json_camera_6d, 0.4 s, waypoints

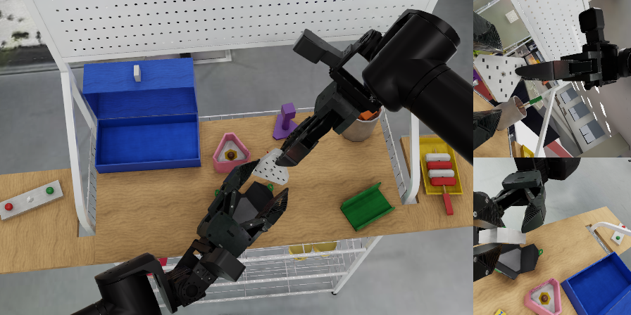R 82 1 896, -60 62 50, 20 -49 85, 19. L 64 32 911, 62 -74 28, 70 68 24, 71. Camera 1100, 0 -43 -90
{"right": {"position": [0.082, 0.001, 0.896], "rotation": [-0.773, -0.611, -0.170, 0.199, -0.489, 0.849], "gripper": 0.019}, "left": {"position": [0.064, 0.032, 0.911], "rotation": [0.360, -0.047, -0.932, 0.698, 0.676, 0.236], "gripper": 0.071}}

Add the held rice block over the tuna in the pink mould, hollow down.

{"right": {"position": [0.083, 0.001, 0.896], "rotation": [-0.773, -0.612, -0.170, 0.200, -0.489, 0.849], "gripper": 0.007}, "left": {"position": [0.066, 0.027, 0.912], "rotation": [0.359, -0.046, -0.932, 0.700, 0.674, 0.236], "gripper": 0.054}}
